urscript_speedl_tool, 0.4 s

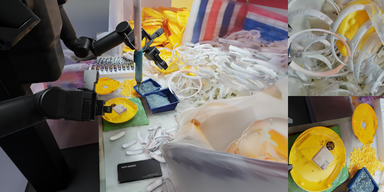R -184 470 546, 4 71 71, 100 0 -5, 60. L 103 421 848, 67 74 -8, 32 -39 -86, 39. Camera 613, 0 59 81, 100 1 0

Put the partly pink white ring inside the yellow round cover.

speedl(in_tool([0.015, -0.015, 0.012, 0.08, 0.00, -0.09]), a=5) # right
rq_move(113) # right
speedl(in_tool([0.000, 0.001, -0.001, 0.00, 0.00, 0.00]), a=5) # left
rq_move(165) # left
